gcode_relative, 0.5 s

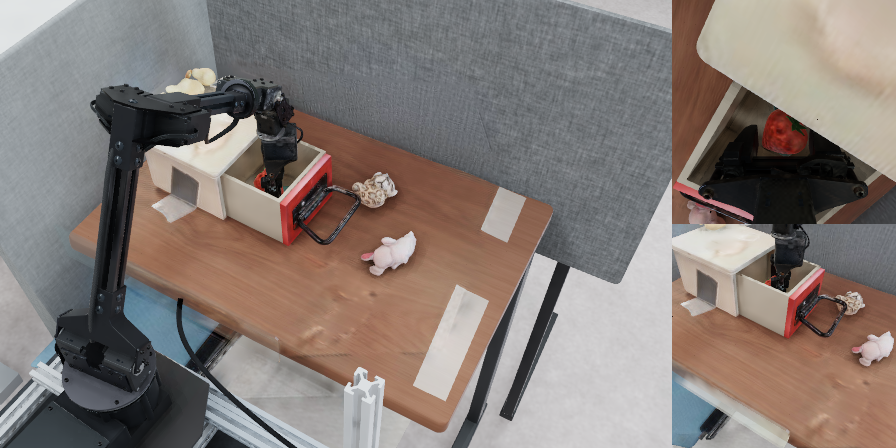R 379 63 56, 0 0 -100, 81 58 0, 48. Camera -207 -427 835, 55 35 -76, 54 -84 0

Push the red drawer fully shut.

G91 G1 X-4.9 Y-54.4 Z93.0 A0.1 B1.1 C22.6 S41.5
